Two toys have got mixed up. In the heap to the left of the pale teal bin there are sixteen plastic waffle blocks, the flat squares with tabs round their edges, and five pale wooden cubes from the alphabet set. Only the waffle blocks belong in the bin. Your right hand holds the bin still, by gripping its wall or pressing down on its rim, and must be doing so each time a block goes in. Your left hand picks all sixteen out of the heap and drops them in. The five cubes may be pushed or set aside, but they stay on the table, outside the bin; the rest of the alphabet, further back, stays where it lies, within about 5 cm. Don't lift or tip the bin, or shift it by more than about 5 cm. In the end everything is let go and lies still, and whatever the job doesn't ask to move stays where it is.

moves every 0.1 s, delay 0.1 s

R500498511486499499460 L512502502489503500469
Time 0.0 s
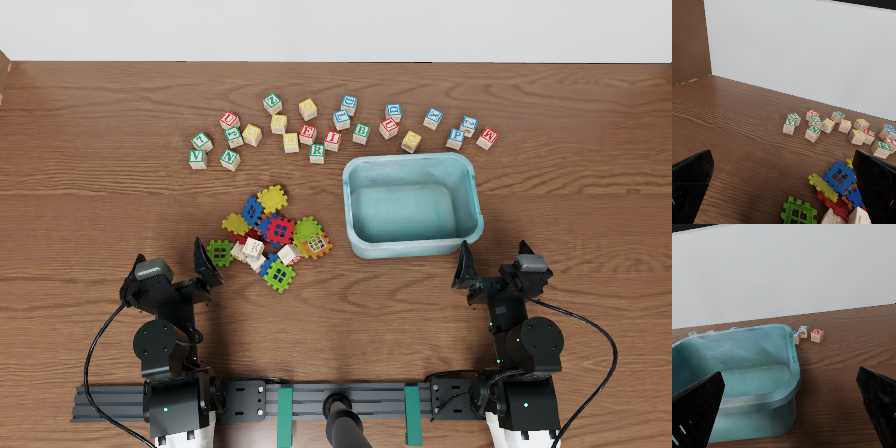C570 R571680310495509600600508504100 L435681307477510597596484524100

R501496522471498497460 L524504505478506500469
R500488531463497496477 L531498507471507501484
R500479534465496496495 L530487508473505502500
R500478536467495496500 L528486509473503501500
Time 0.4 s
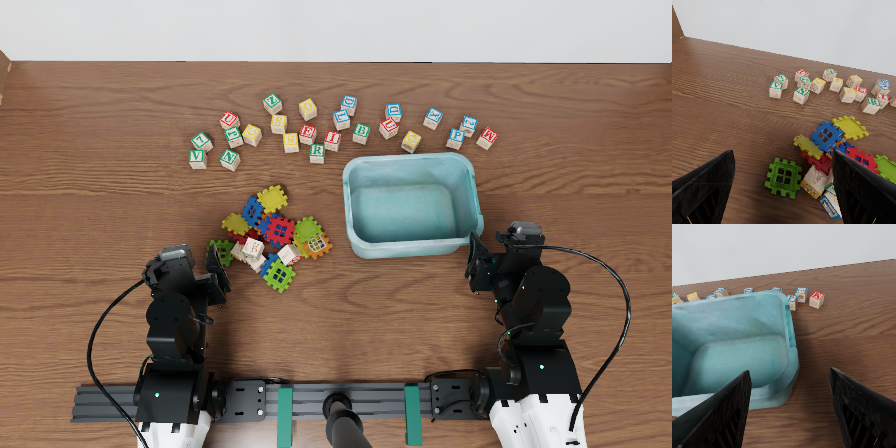C570 R571684316495547588600507502058 L445688308489540591598490517069

R501480538467495495500 L529488510473502501500
R501483539467495495500 L531488512473503500500
R502486540466495495500 L534488513473504499500
R502487542468495495500 L536489514473504498500
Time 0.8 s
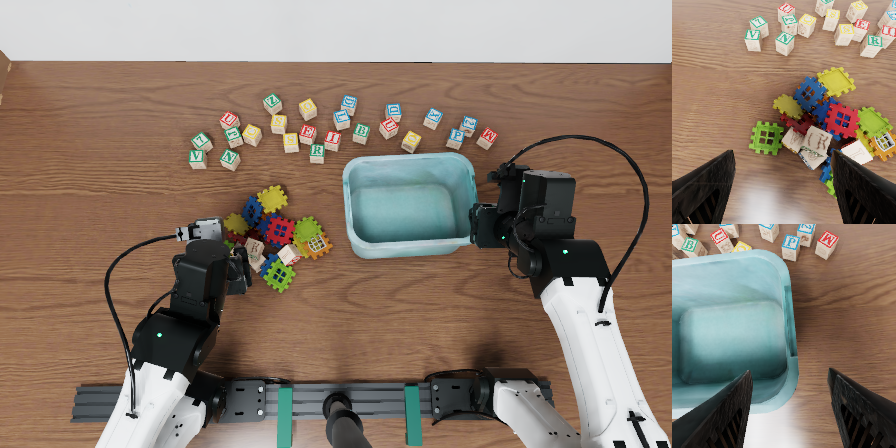C570 R571683325495585552600505503057 L455689309492574567599500511069

R503491544468495495500 L540490514472506496500
R503496542469496495500 L540492514475506495500
R504499541470496495500 L538491513479506494500
R502499530484496496500 L528491510489504494500
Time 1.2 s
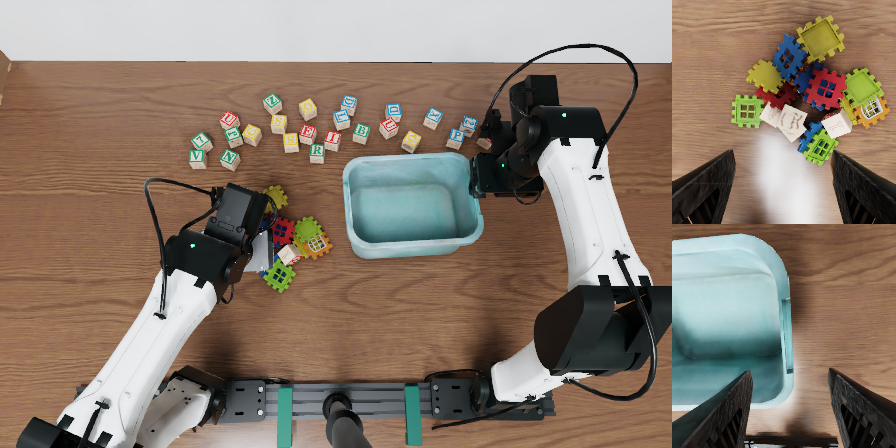C570 R572682336496600507600504504057 L465690311494593535600505504069

R501499521497497497500 L518492508496502495500
R499494507502497498500 L511492505500501496500
R499492505503497498500 L508492505
R499495504502498498500 L507493505
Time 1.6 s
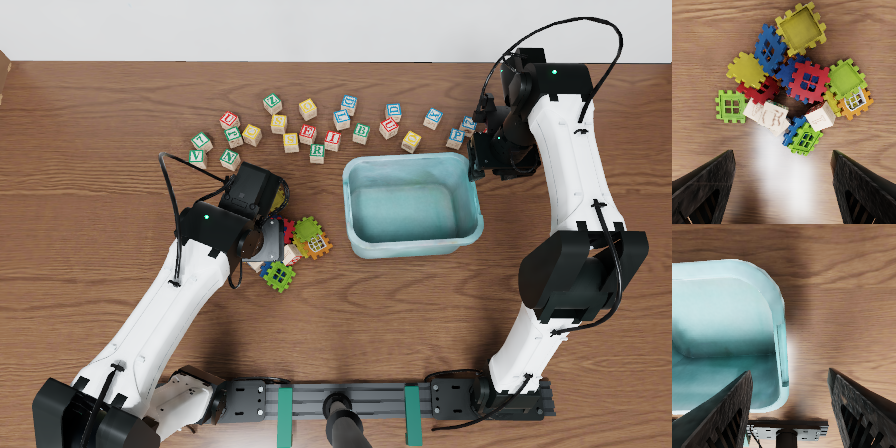C570 R573684341498600497600502505057 L469690312497596527600502502069

R498495504502498498500 L507493505
R498496503 L505495504
R499499501 L503497502
L501498501
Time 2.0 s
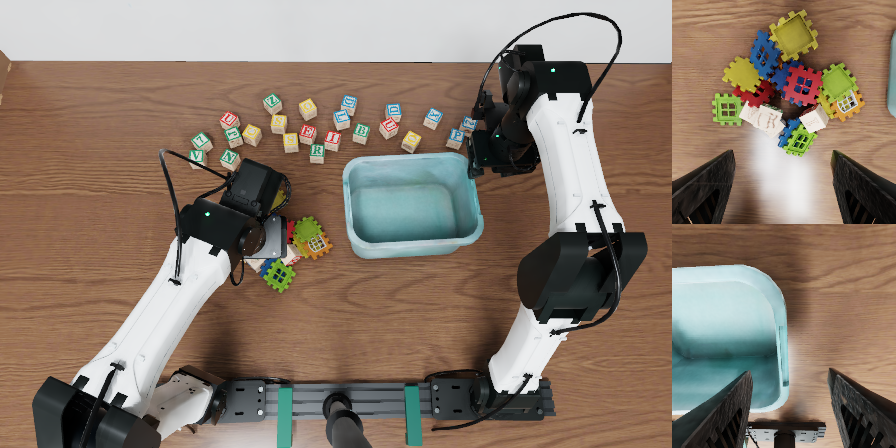C570 R572682342499600499600501507057 L470689313499596528600501502069

hold
hold
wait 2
R499513494 L496506511495512499500
R498525489 L492511523490525497500
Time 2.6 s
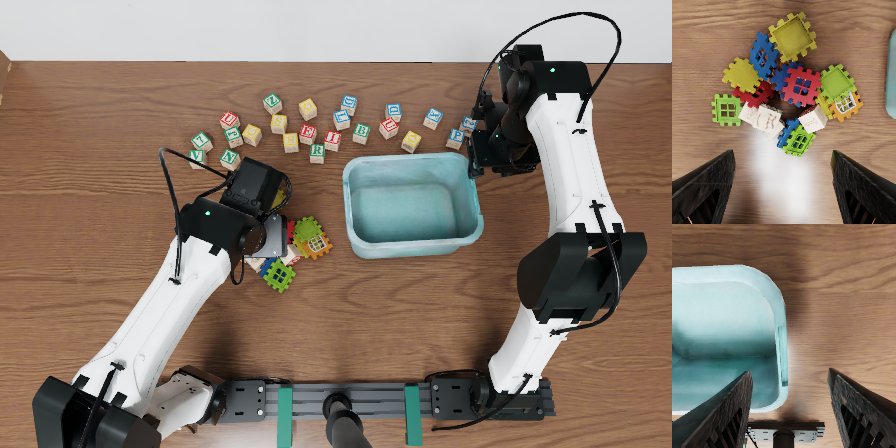C570 R572683342500600499600500507057 L471688314499596528600500501069

R497533485 L488516532486536496500
R497530485 L488517533484545494500
R498523490 L491516534485549492500
R499519492 L492515535486551490500
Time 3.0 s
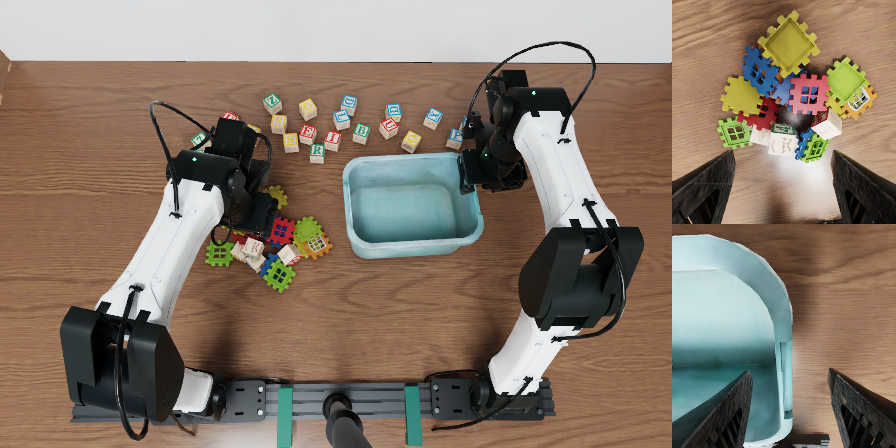C570 R572695339500600497600501508057 L466693324508599509596495474069

R500513495 L492516536487552490500
R500509495 L490516537487551489500
R500503496 L489516536493544490500
R500500496 L488515534498537490500
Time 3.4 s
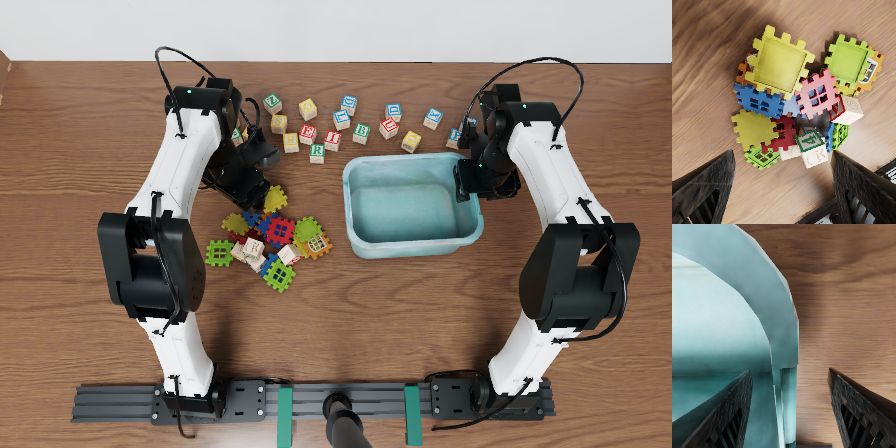C570 R572701339500600496600501508057 L463699336514597482574477437069

R500497497 L491509520501525493500
R500496498 L494504510502515495500
R500496497 L496501501501508496500
R500496497 L497501500500504497500
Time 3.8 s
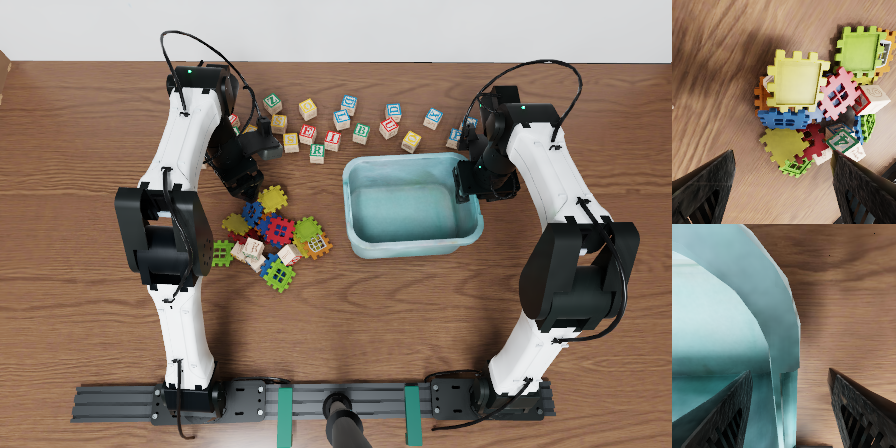C570 R572702338500600496600501508057 L461702342515596477555473421069

R500496498 L496502499
R500497499 L496502499
L497502499
L498502499
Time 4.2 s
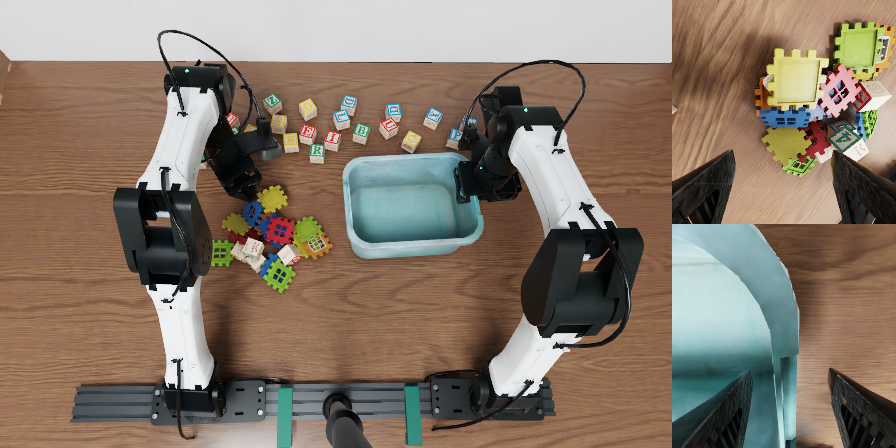C570 R572700338500600498600500508057 L460701343516596478552473419069

L500502499
L501502499
hold
hold
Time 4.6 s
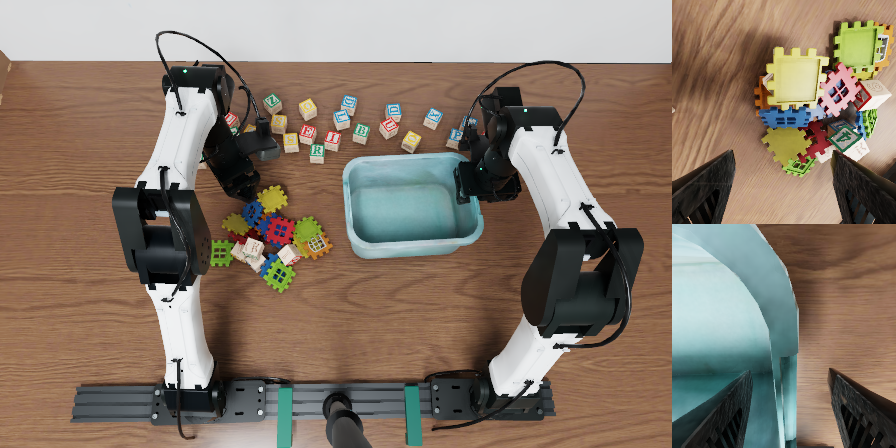C570 R572701338500600498600500507057 L460702342517596477552472419069

hold
R500500501500500500460 L501513495498499501500
R500500500500500500460 L502526491496499501500
R500500500500500500473 L504534488496499501500
R500500500500500500490 L506533488497499501500
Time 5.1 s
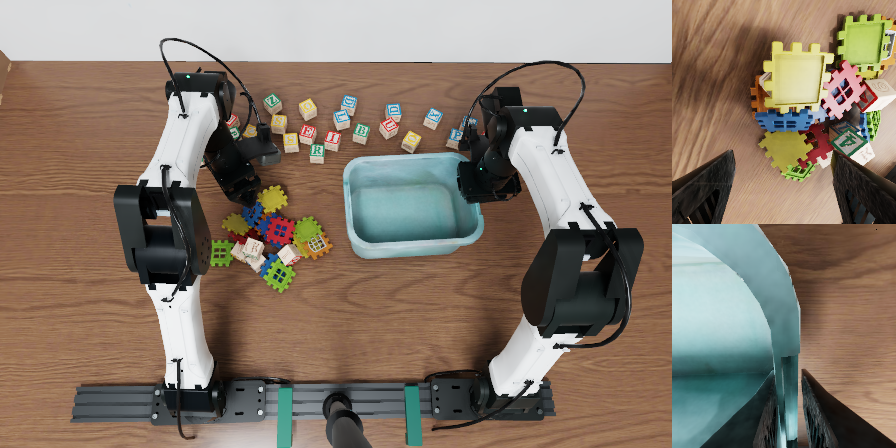C570 R572701338500600498600501507015 L460706341517595475552470420069

L506526489
L506519491
L507513494
R501501500500500500504 L507509495
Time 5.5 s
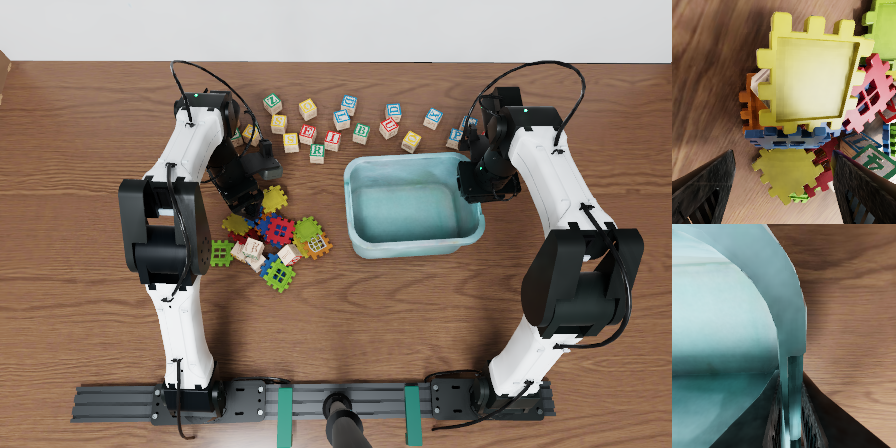C570 R571700338499600498600501507013 L460716338516595473553468421069

L507505496
L507503497
L506502498
L506501498
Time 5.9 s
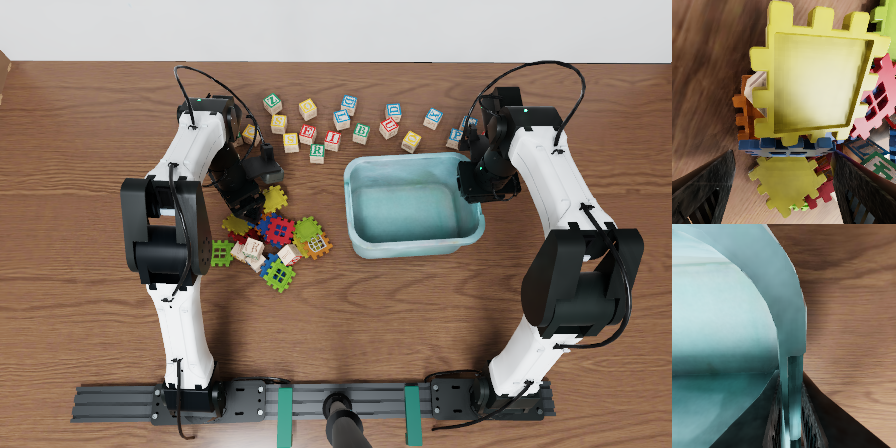C570 R571700338499600498600501507013 L461718337516595472553468422069

L506500498
L505500498
L505500498
L504498499
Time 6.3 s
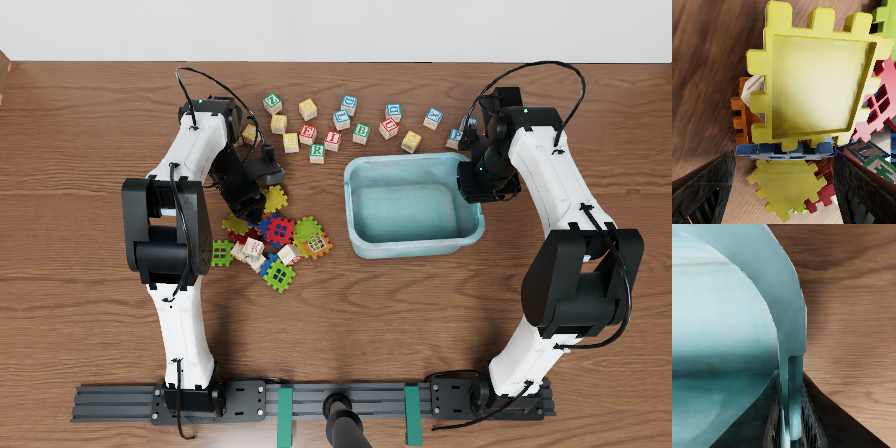C570 R571701338499600498600501507013 L461718337516595472553468422069

L503497500
L501496501
L500496501
L500495501
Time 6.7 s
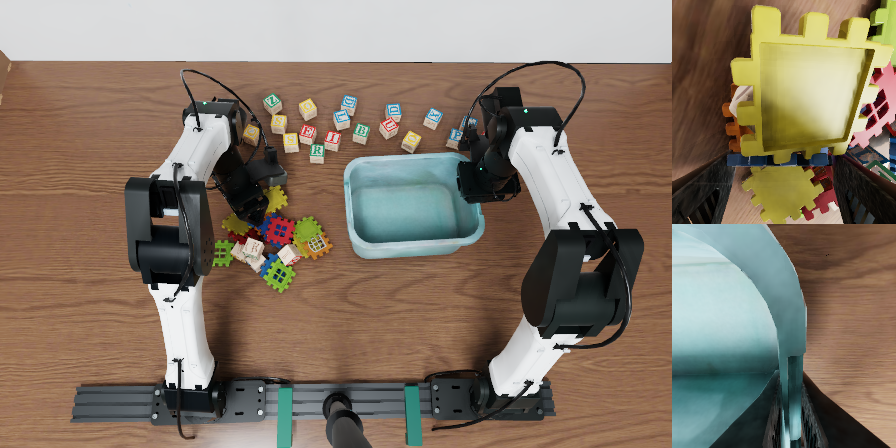C570 R571701338499600498600501507013 L462719337516595472553467422069

L500495502
L500496502
L500498501
hold
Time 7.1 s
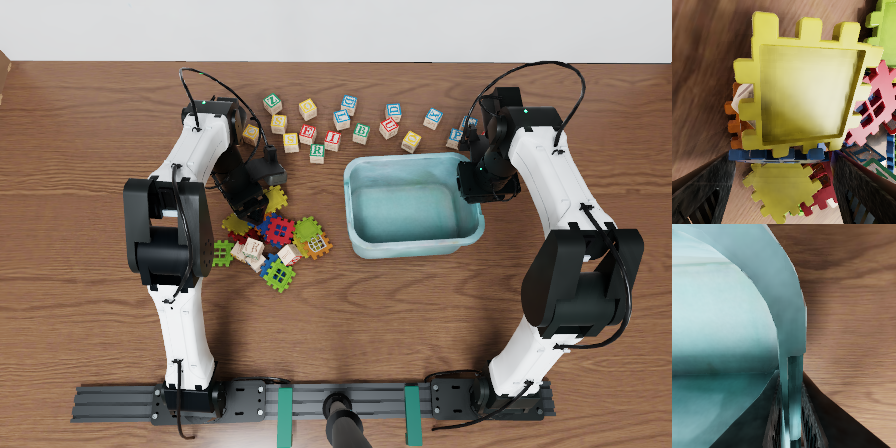C570 R571701338499600498600501507013 L462718337516595473553468422069

hold
hold
L501501499500500500469
L501502498500500500469
L501502498500500500485
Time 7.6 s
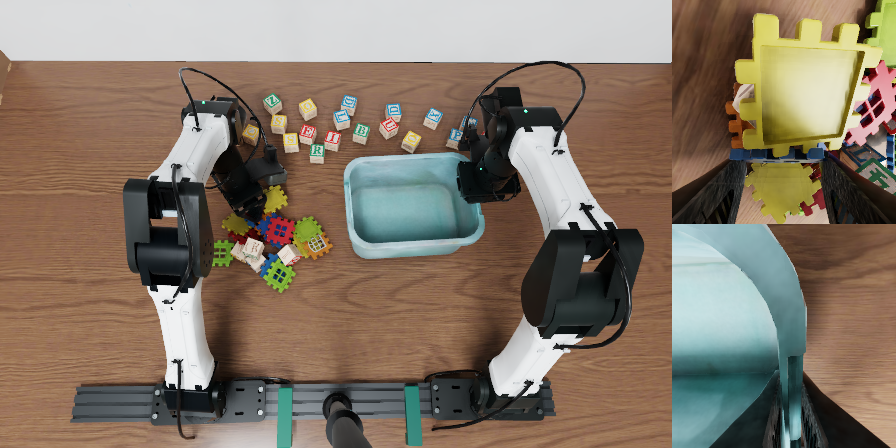C570 R571701338499600498600501507013 L462718337516595473553469421051

L501501498500500500489
L500482499499500500489
L500463499499500500489
L512441503505499499490
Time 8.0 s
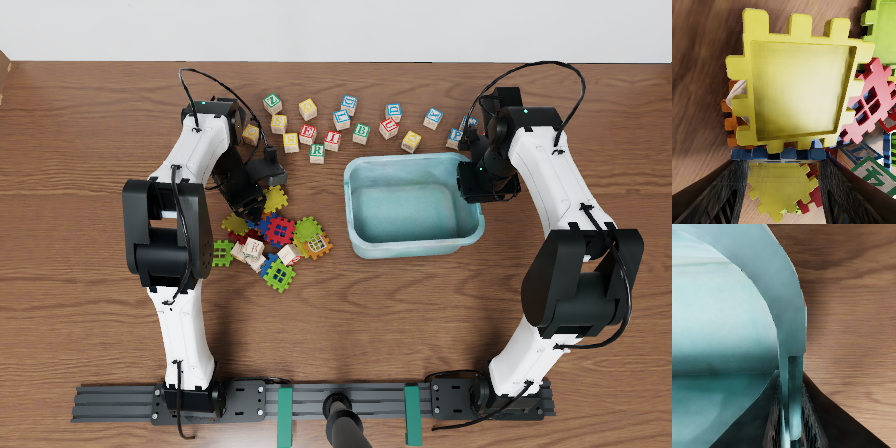C570 R571701338499600498600501507013 L462716336516594471553467422049

L525428509513498499490
L547431507520497497490
L562441506525495496490
L571454503525493495490
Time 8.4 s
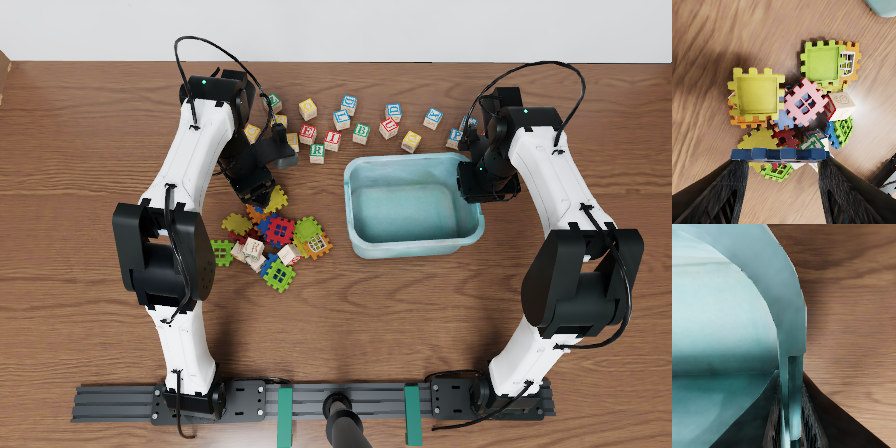C570 R571701338499600498600501507013 L472694338517598487552480417049

L572464497522491495490
L573481495519490496490
L572494496517488498490
L566511496509489501490
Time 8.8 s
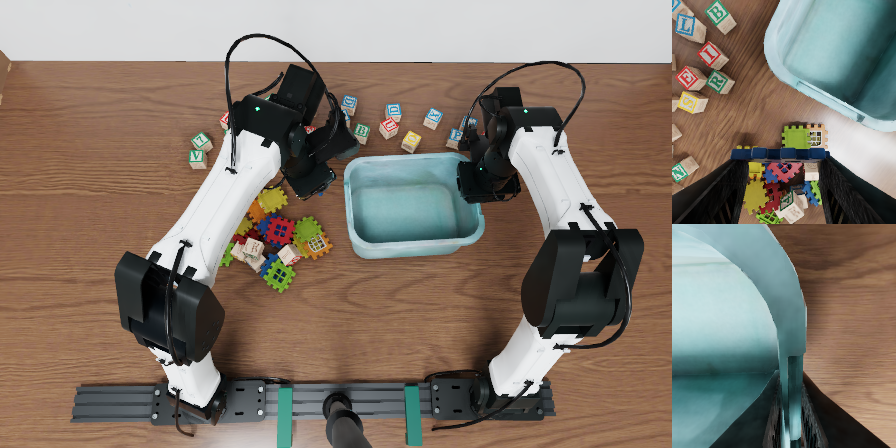C570 R571701338499600498600501507013 L501680339526594520552503415049

L560522498502489503490
L544530504499490505490
L536534510499491505490
L518524511500493504490
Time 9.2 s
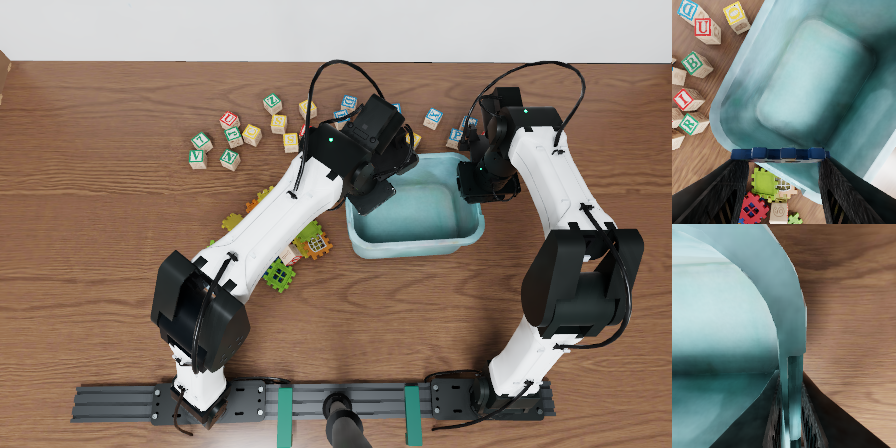C570 R571701338499600498600501507013 L522684335526593525555506417049

L507512512501494503490
L501505512501496502490
L500505512501497502490
L499509510501497503490
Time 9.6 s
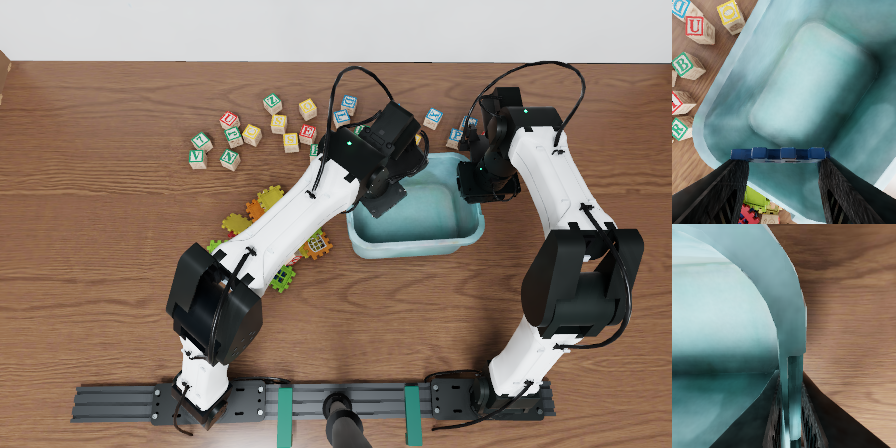C570 R571701338499600498600501507013 L525686336525593525558506419049

L499510509500498503490
L498509507500498503490
L499505505
L499501503
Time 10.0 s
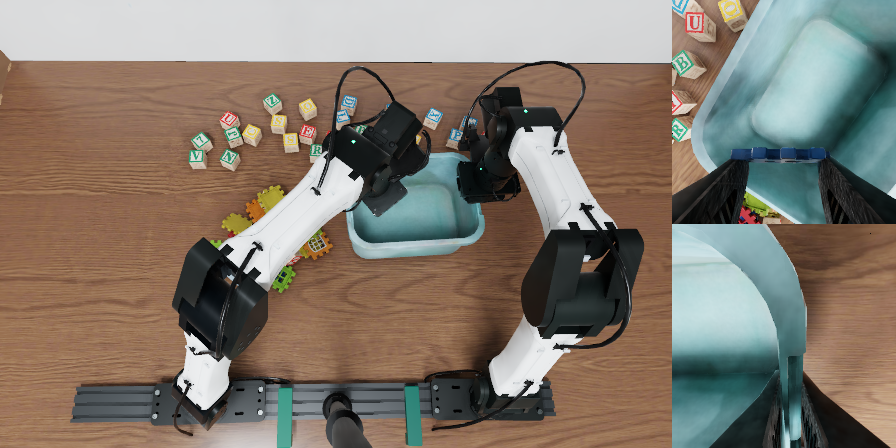C570 R571701338499600498600501507013 L526688337523594526559508420049

L499499502
hold
hold
hold
L492496500500500500520
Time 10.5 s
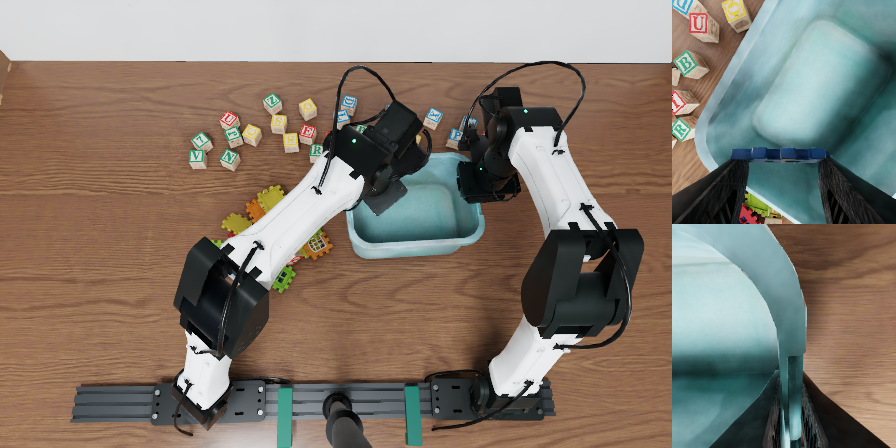C570 R571701338499600498600501507013 L525688338522594526560508420049

L483492500500500500520
L463486500496501502514
L446481498492503504500
L433479500490505505500
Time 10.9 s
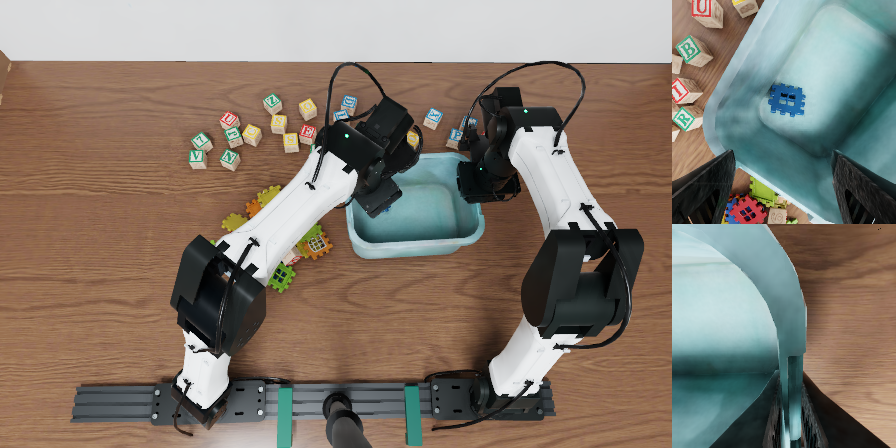C570 R571701338499600498600501507013 L518689338517596522561507421069

L432478503491508503500
L433490506490509503500
L435503508489510503500
L443517511488511503500
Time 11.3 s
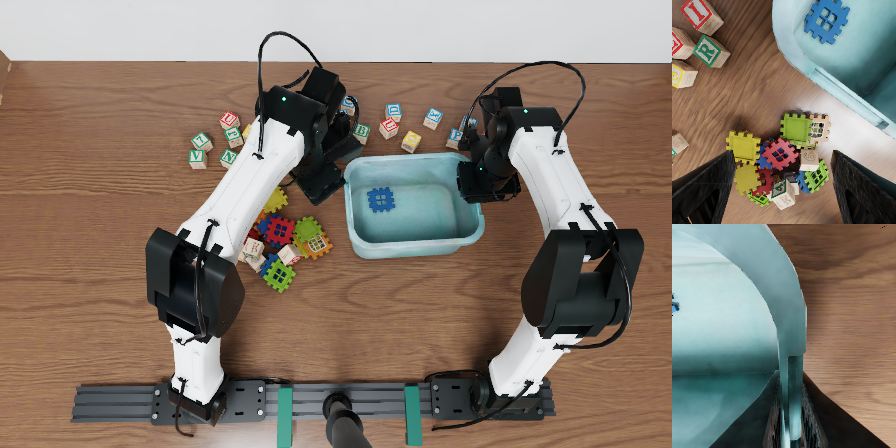C570 R571701338499600498600501507013 L493686340509599507561500421069

L449531513486511504500
L462532510488510503500
L470525508492509501500
L483510503497507500500
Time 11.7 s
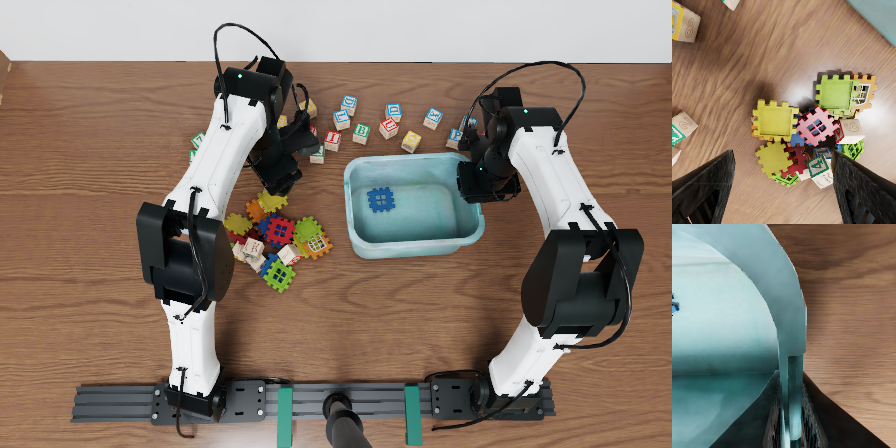C570 R571701338499600498600501507013 L475695344504600493557492418069

L492502500499505499500
L498499498499504499500
L499499498499503499500
L500499498
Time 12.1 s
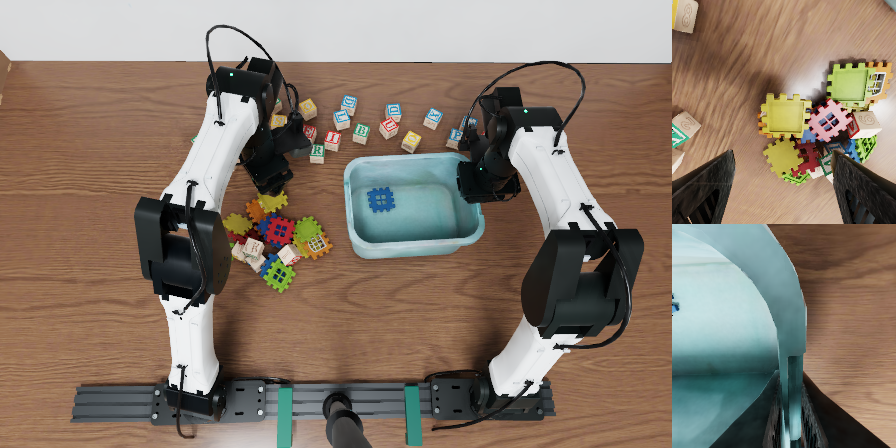C570 R571701338499600498600501507013 L473697345503600492554491416069

L499500497
L499500498
hold
hold
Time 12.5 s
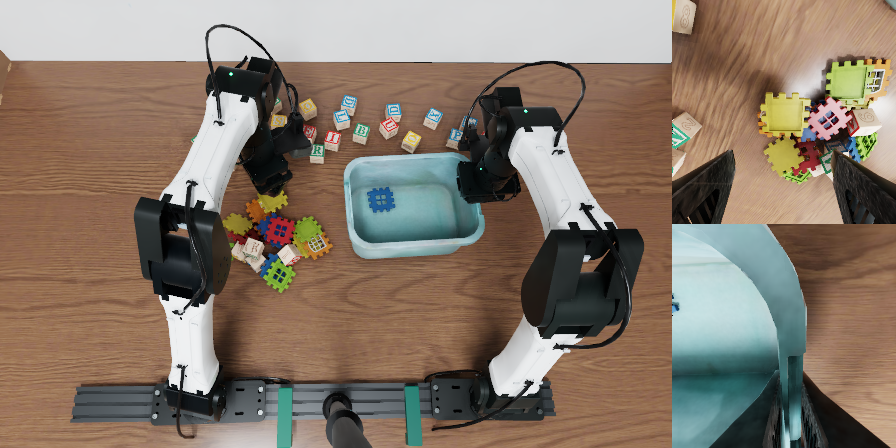C570 R571701338499600498600501507013 L472697345503600491553491415069

hold
hold
hold
L502514498
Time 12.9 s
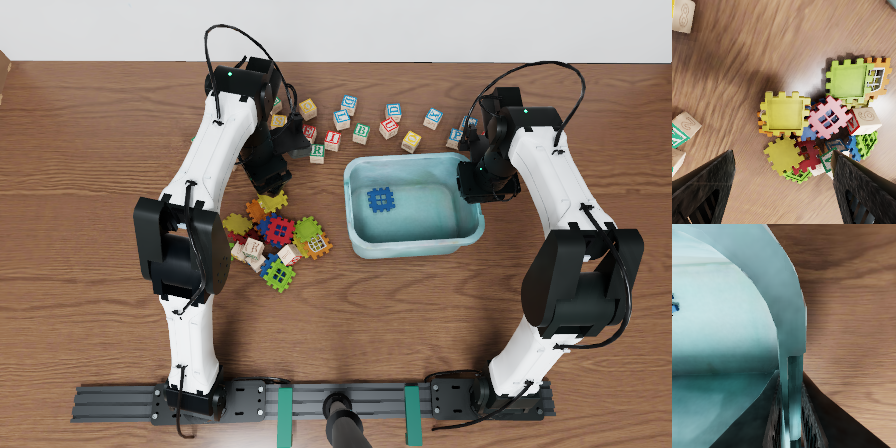C570 R571701338499600498600501507013 L472697345503600491552490415069

L503527497499498499500
L502536494
L502534492
L502527493
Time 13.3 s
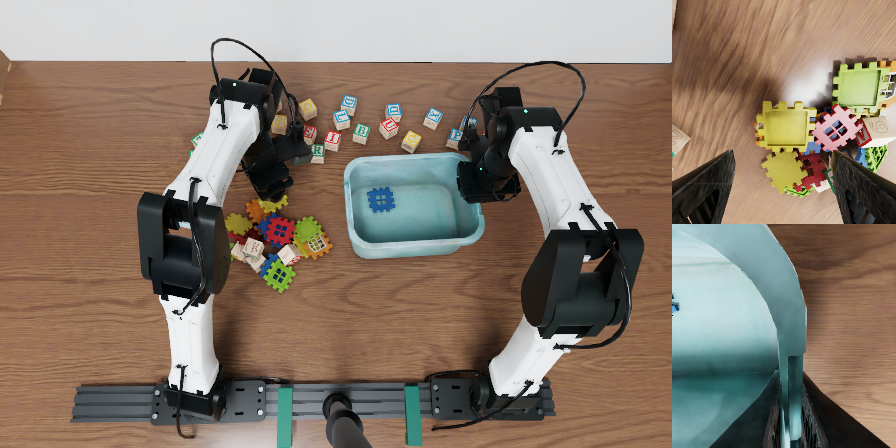C570 R571701338499600498600501507013 L473705344504599490552490415069

L502522493
L502517494
L502514494
L502510495
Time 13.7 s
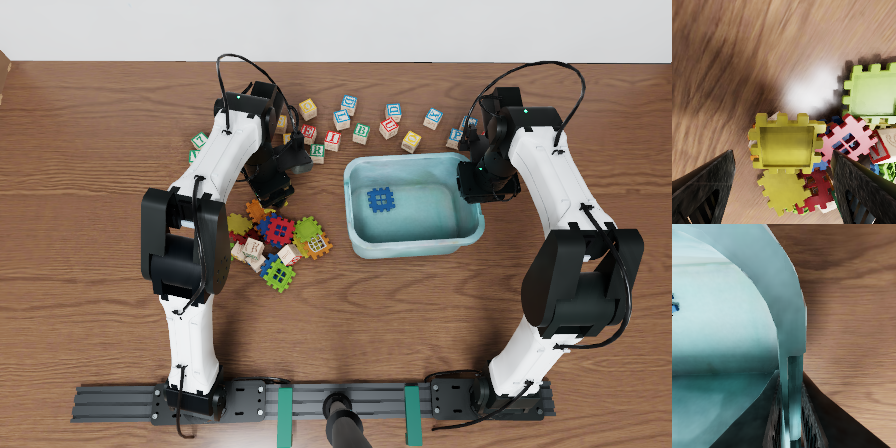C570 R571701338499600498600501507013 L472711343505599490553489416069

L503508496
L503507496
L502506496
L502506496
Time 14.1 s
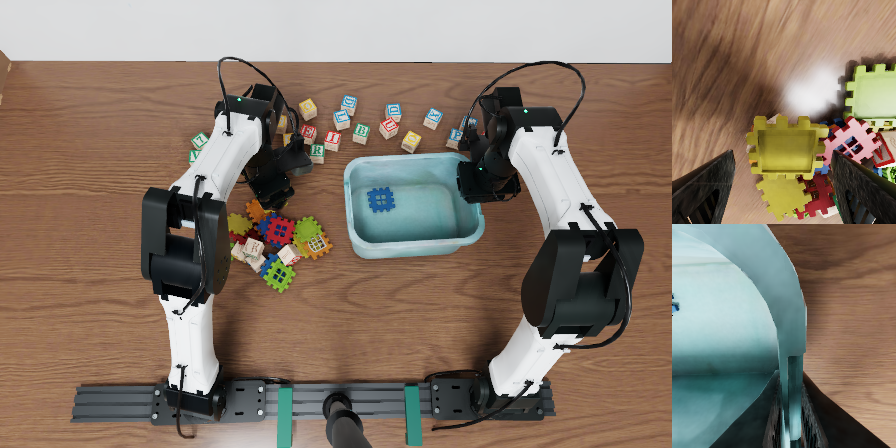C570 R571701338499600498600501507013 L472712343505599490553489416069

L502505496
L502505496
L502504497
L501502498
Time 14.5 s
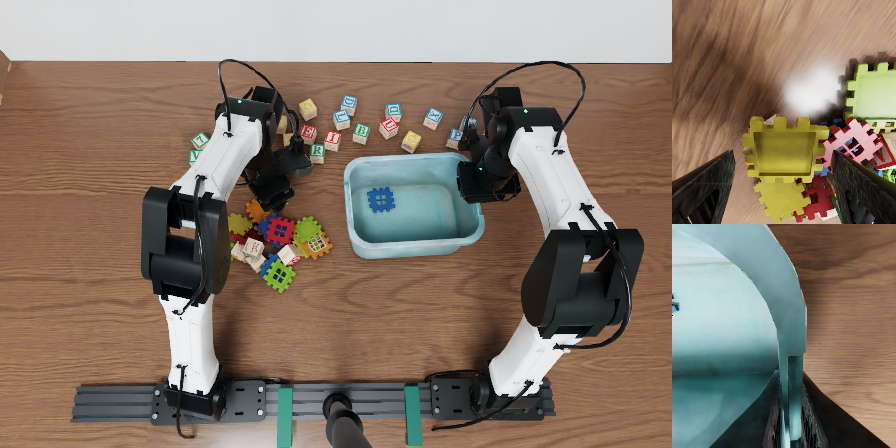C570 R571701338499600498600501507013 L472713343504599489554489416069

hold
hold
L501498500
L501498501
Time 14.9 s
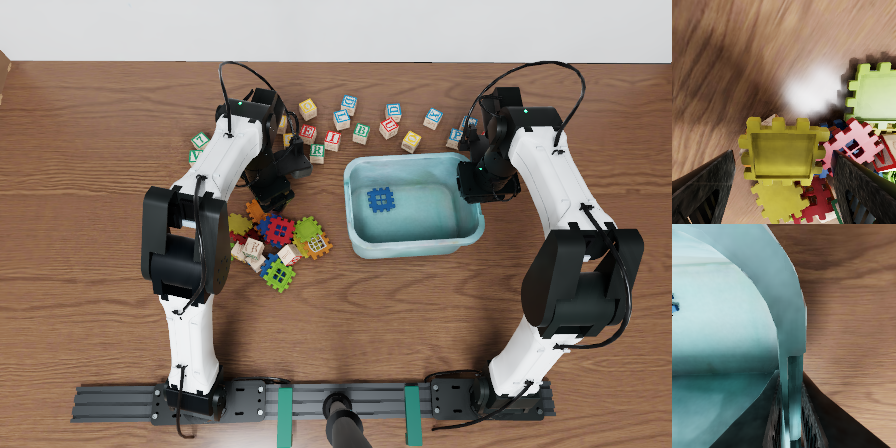C570 R571701338499600498600501507013 L472714342504599489554488417069

L501498500
L501498500
L501498500
L501498500
L501498500
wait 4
L500498501501500500469
L500497501501500500469
L500496501501500500484
L500496501501500500489
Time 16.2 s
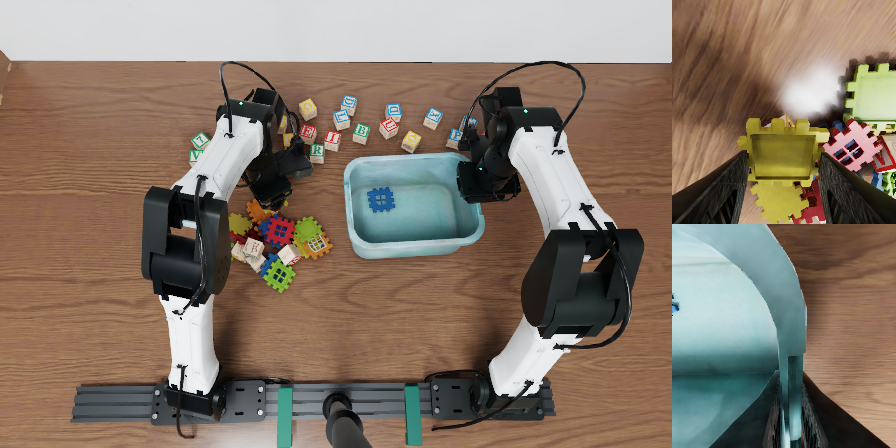C570 R571701338499600498600501507013 L473714342504599489554488417049

L500482501501500500489
L500468501502500499489
L509446504509499496490
L517430508516498493490
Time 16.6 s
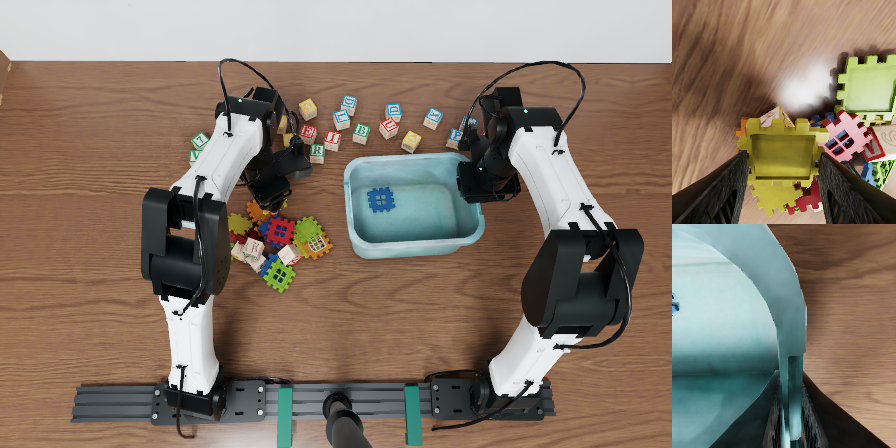C570 R571701338499600498600501507013 L472710341504599487554487417049

L535427504519497491490
L549433501519496490490
L562451497517495489490
L567463497516493489490
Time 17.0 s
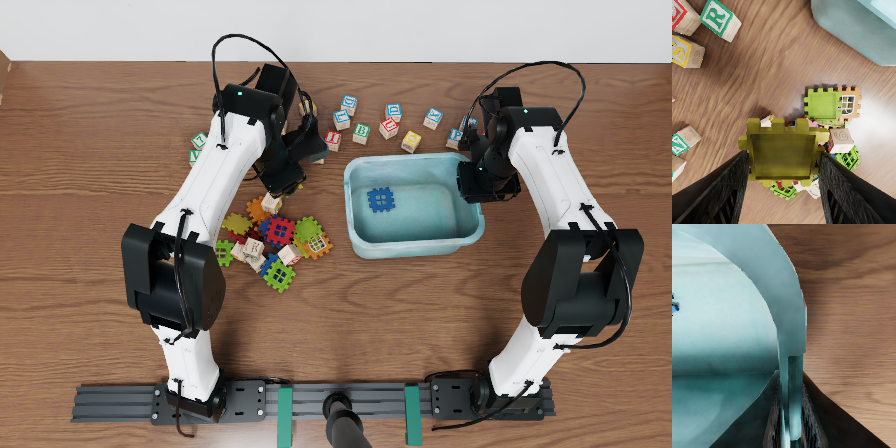C570 R571701338499600498600501507013 L484689341512599507553500415049

L569479495514492490490
L568492491511491492490
L559508491505491496490
L551518493501492500490
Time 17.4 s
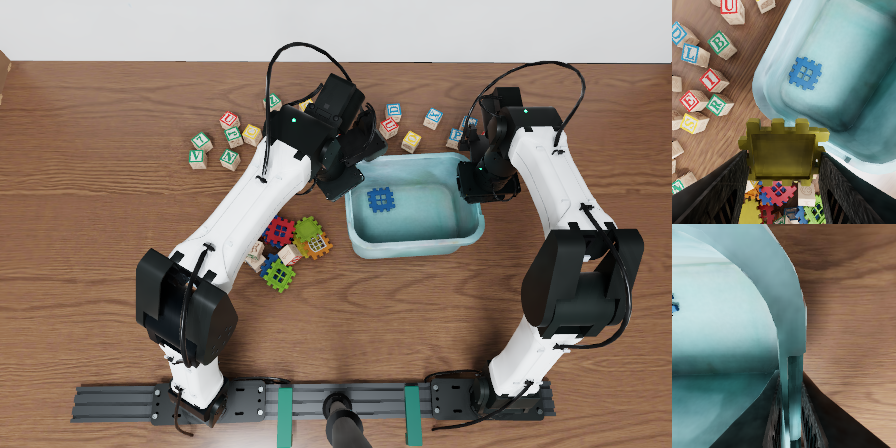C570 R571701338499600498600501507013 L511681339525594525554508416049

L537523499499492502490
L530528505499493503490
L516518509500493503490
L506507510501494502490
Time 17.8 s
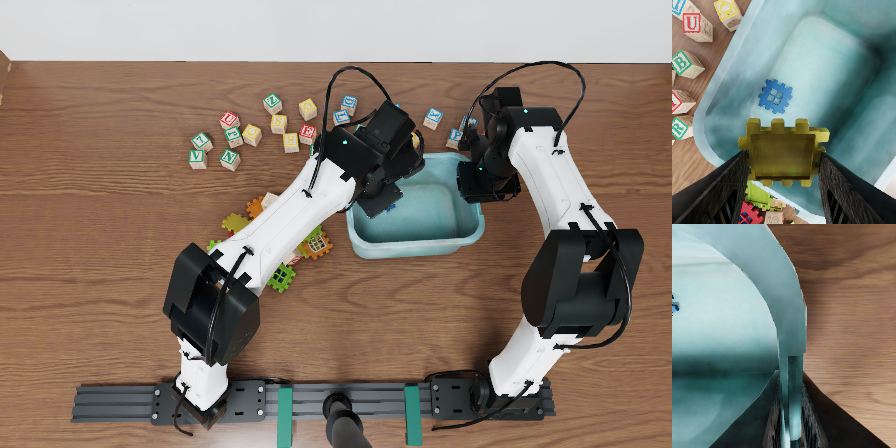C570 R571701338499600498600501507013 L525687335525594524556506418049

L501501511502496501490
L500501511502497501490
L500502510502497502490
L500502510502497502490
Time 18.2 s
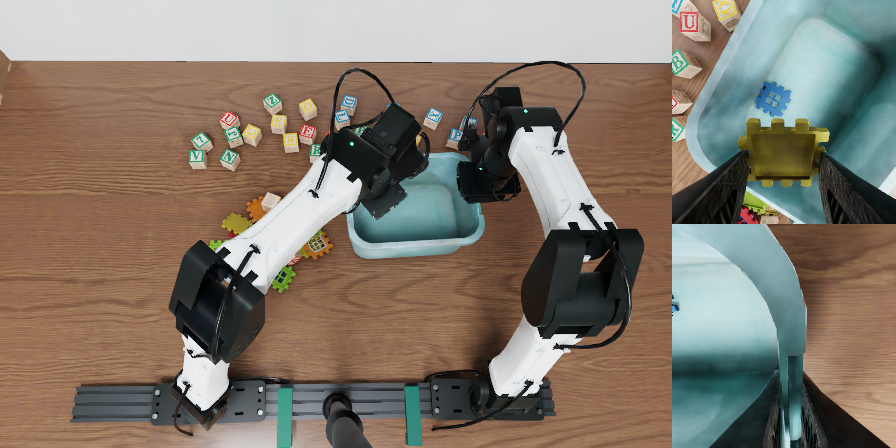C570 R571701338499600498600501507013 L526688336524594525558506419049

L499503508
L498505504
L499503502
L499501502
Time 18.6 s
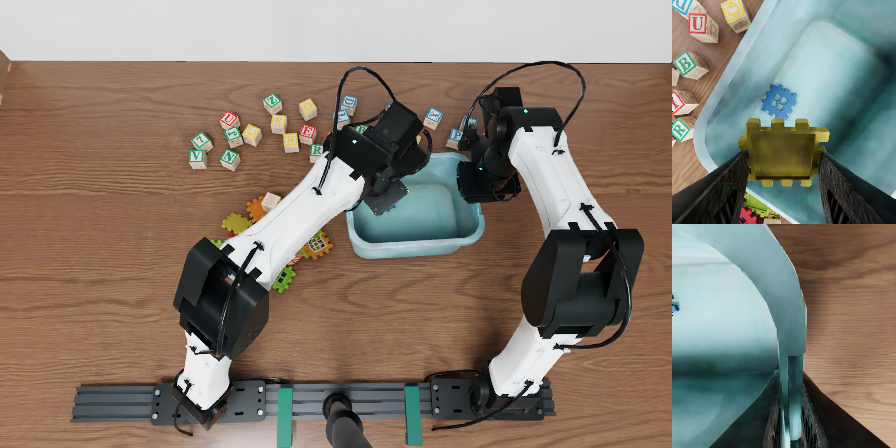C570 R571701338499600498600501507013 L526688338522594527560508420049

hold
hold
hold
hold
L491495501500501499521
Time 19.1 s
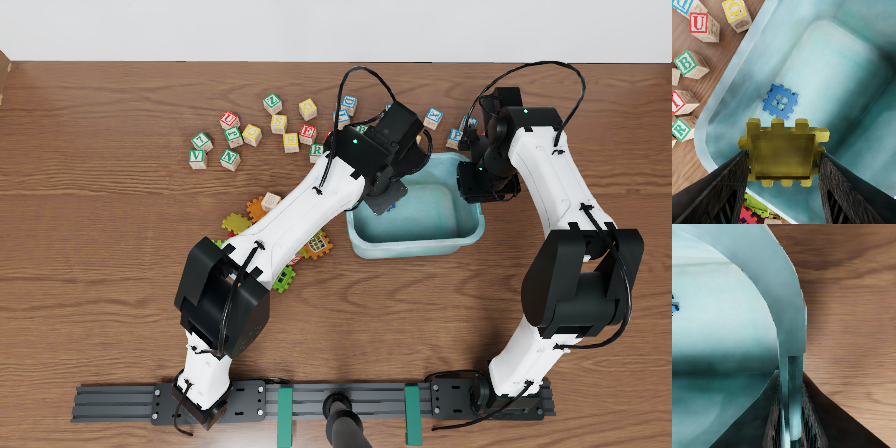C570 R571701338499600498600501507013 L526688338522594527560509421049

L483491502500501499521
L463485503498511504514
L445480503496521508500
L433479504496534510500
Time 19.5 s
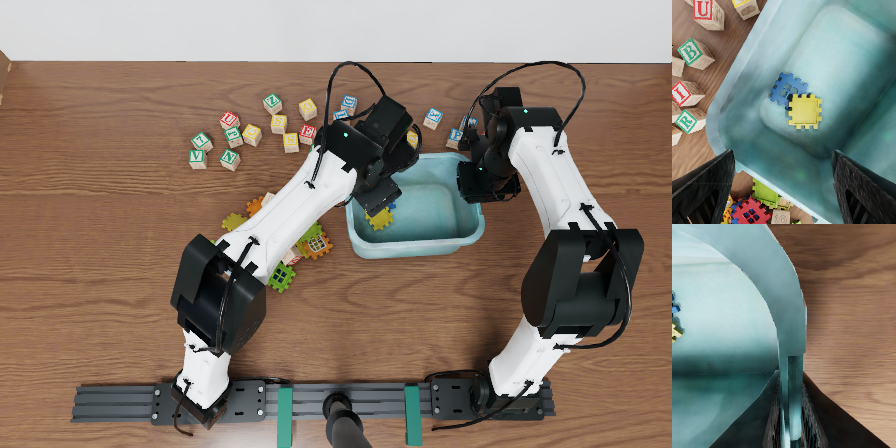C570 R571701338499600498600501507013 L518689339517596522558508419069

L432480507498543509500
L435500493497550510500
L441516482496553511500
L451531467494552512500
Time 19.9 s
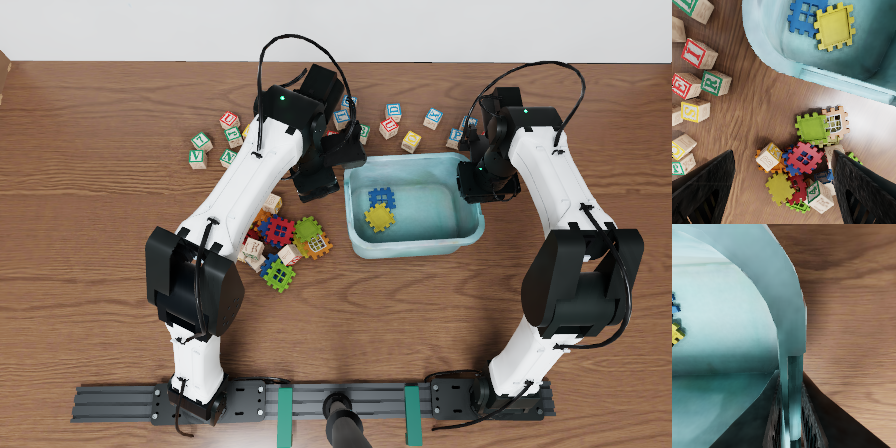C570 R571701338499600498600501507013 L494688340510599509527506404069

L458535461493550512500
L467529467496539508500
L472521473498528505500
L481509483501517502500
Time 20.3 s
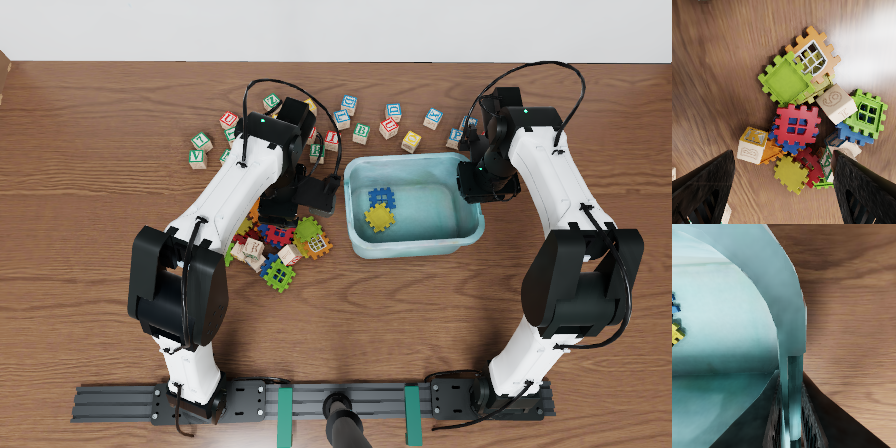C570 R571701338499600498600501507013 L481701330500600498484498401069

L489500488501510501500
L495495493501506500500
L496495493501503500500
L497496493
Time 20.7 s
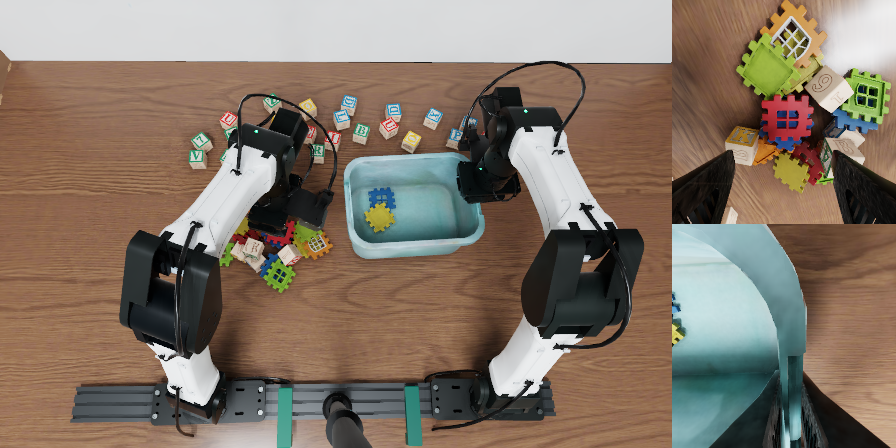C570 R571701338499600498600501507013 L478703328498600498475497403069

L497496493
L498496495
L499498497
L499500498
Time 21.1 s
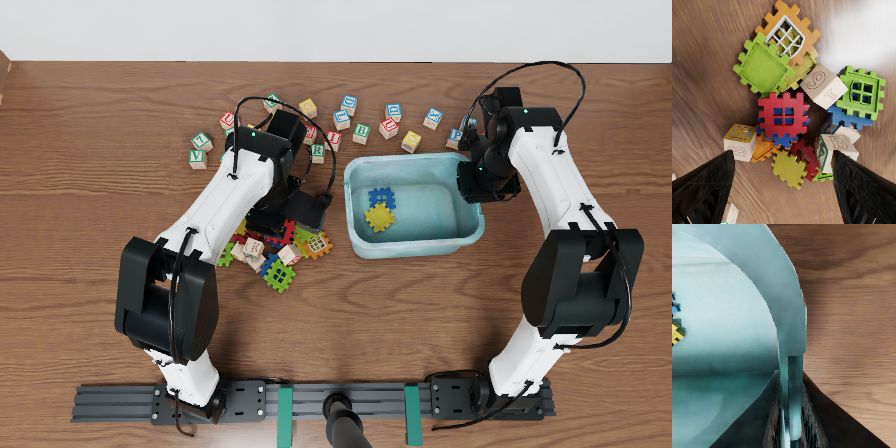C570 R571701338499600498600501507013 L478702327498600499473498404069

hold
hold
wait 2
L502513501
L503526502
